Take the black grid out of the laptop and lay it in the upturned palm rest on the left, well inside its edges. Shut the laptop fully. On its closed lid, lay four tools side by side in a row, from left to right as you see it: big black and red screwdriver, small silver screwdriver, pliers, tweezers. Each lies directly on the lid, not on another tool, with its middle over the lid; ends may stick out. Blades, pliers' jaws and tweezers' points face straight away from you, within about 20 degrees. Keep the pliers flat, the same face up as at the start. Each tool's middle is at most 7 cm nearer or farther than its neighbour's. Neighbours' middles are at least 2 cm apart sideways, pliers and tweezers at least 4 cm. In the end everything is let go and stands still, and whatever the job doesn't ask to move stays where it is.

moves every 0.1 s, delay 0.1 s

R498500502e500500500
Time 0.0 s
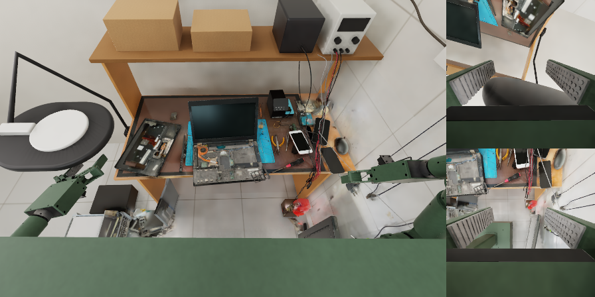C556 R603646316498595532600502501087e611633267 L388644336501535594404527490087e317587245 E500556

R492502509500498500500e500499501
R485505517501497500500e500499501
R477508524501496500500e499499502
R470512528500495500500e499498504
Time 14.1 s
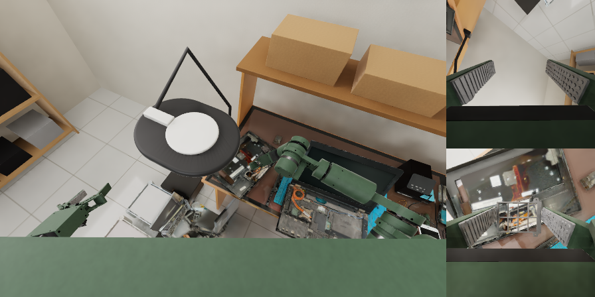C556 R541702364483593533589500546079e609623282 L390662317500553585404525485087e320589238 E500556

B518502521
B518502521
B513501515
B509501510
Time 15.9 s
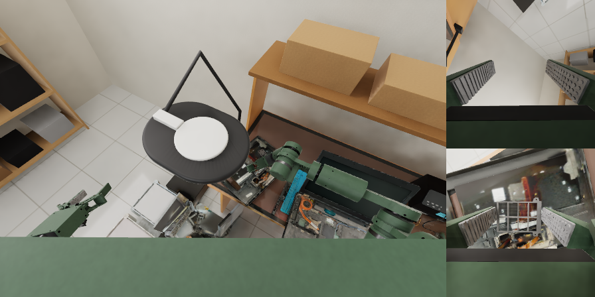C556 R540708365483593533589500546079e608619284 L392659316500553585404525484087e322586237 E500556

R500513500e500497504
R500508500e502495505
R502504501
R501502500500500500507
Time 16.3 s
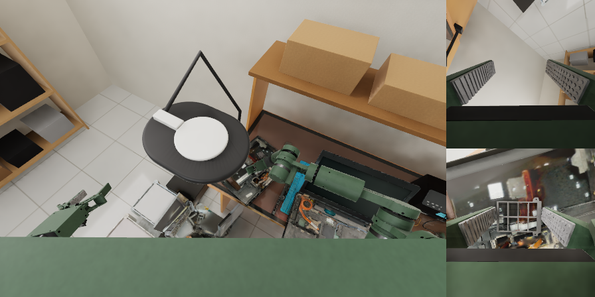C556 R540713366483593533588500547079e608619284 L392659316500553585404525484087e322586237 E500556

R500500500500500500507
R500500500500500499506
hold
hold
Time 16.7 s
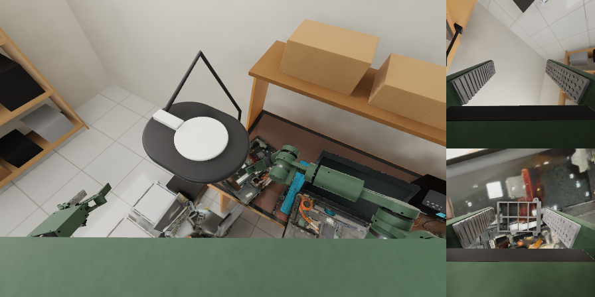C556 R540713365484593533588499547083e608618285 L392659316500553585404525484087e322586237 E500556

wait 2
R500487500
R500475500
R511462498500500501487
R522452495500500500487
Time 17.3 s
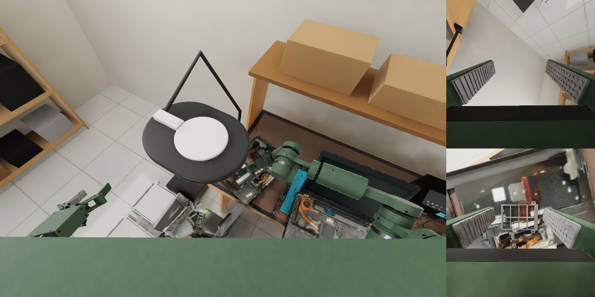C556 R541705365483593533588499547082e611617285 L392659316500553585404525484087e322586237 E500556

R529453495501500500490e537487504
R531455494e538485502
R519476497
R504495501
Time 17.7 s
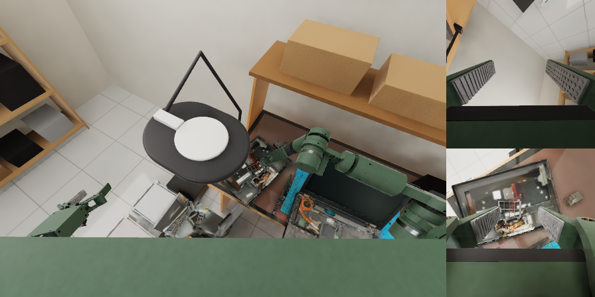C556 R553686362483593533588499547068e625613286 L392659317500553585404525484087e322586237 E500556

R500500500
hold
R501497500e499501500
R503489502502502500500e499504496
R508478506504504501500e499509490
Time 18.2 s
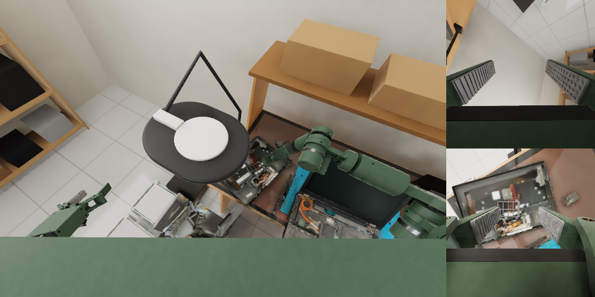C556 R554684363483592534589499546068e626613285 L392659316500553585404525484087e322586237 E500556

R516469508505507502500e500513485
R527463509506511503500e500516480
R542460508507515503500e500518476
R559460504507519502500e499519473
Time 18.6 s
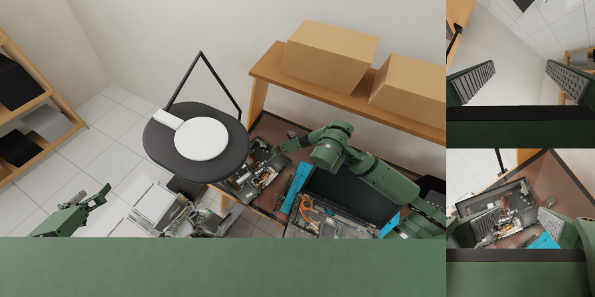C556 R564670367487589545595498533068e626619278 L392659316500553585404525484087e322586237 E500556

R575463497506523502500e498519470
R586470487504526502500e498518469
R592478475503527502500e497516469
R591484465502527502500e497515469
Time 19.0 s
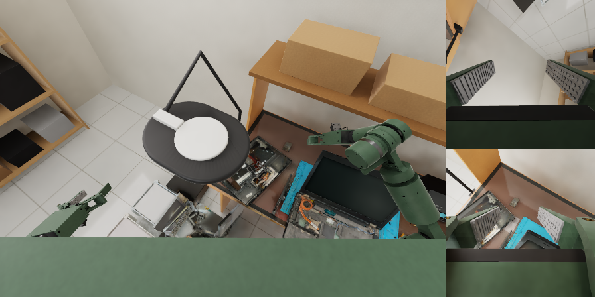C556 R600654363504584554600498495068e625627266 L392659316500553585404525484087e322586237 E500556

R583491458499526501500e497511474
R569496457498523501500e497508479
R550499464499517501500e497506482
R527500477500510500500e498504489
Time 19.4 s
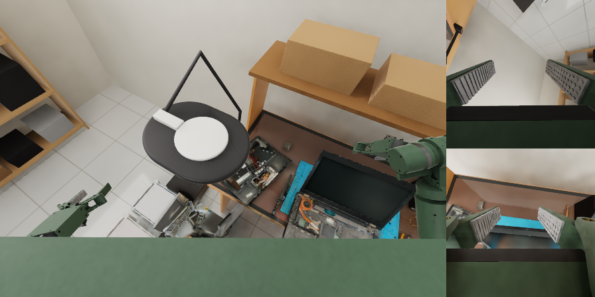C556 R634650346522585548591500459068e624632255 L392659316500553585404525484087e322586237 E500556

R508500492500503500500e499501496
hold
hold
hold
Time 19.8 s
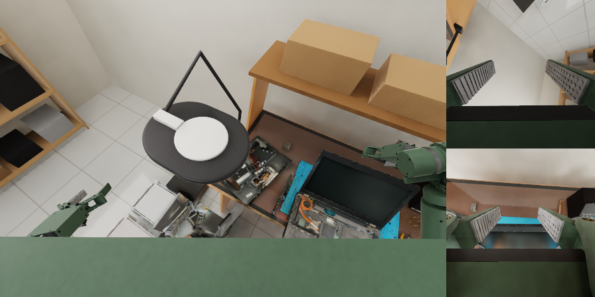C556 R639650342524585547589500454068e623633253 L392659316500553585404525484087e322586237 E500556

hold
R501506501498500501500
R501512502496501502500
R501513502495501502500
R501513502495500502500
R501512502496500502500e508497504
